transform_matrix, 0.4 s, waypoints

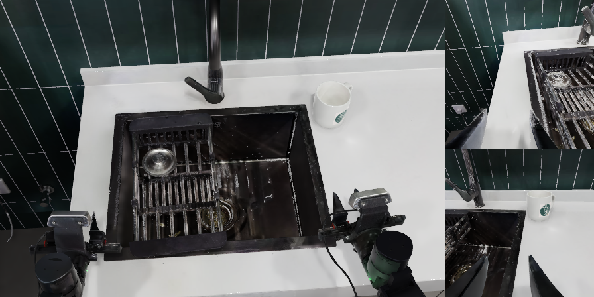R 260 -254 118, 98 14 -13, 13 -99 -4, 43. L 266 286 87, 98 -3 -20, -4 -100 -6, 44. Camera -219 34 981, 58 -4 -81, -7 -100 0
right matrix: 0.138 0.133 0.982 0.260 -0.022 -0.990 0.137 -0.254 0.990 -0.040 -0.134 0.118; gripper: 0.043
left matrix: 0.195 -0.042 0.980 0.266 -0.065 -0.997 -0.030 0.286 0.979 -0.058 -0.197 0.087; gripper: 0.044

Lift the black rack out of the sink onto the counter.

right matrix: 0.535 0.077 0.841 0.319 -0.001 -0.996 0.092 -0.149 0.845 -0.050 -0.532 0.089; gripper: 0.035
left matrix: 0.607 0.019 0.795 0.339 -0.028 -0.999 0.046 0.234 0.794 -0.050 -0.605 0.062; gripper: 0.024
